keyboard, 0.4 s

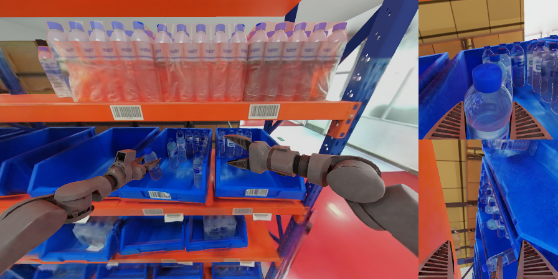R 80 247 439, -64 23 73, 11 97 -20, 104. L -309 362 542, 13 26 96, 98 13 -17, 70. Base. Camera 565, 0 41 91, 100 0 0

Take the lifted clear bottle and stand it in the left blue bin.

R> d1 f1 w1 L> f2 s1 x41
